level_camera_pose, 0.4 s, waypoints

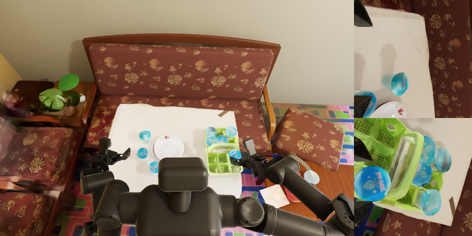R 347 1125 481, -20 81 54, 94 -1 35, 69. L -303 1082 528, 26 58 77, 95 -3 -31, 108. Camera 1232, 0 84 55, 100 0 0
R587781370480581554594499535069 L424770382526558577595497469108

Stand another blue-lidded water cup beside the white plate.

R585789374480582554593500536063
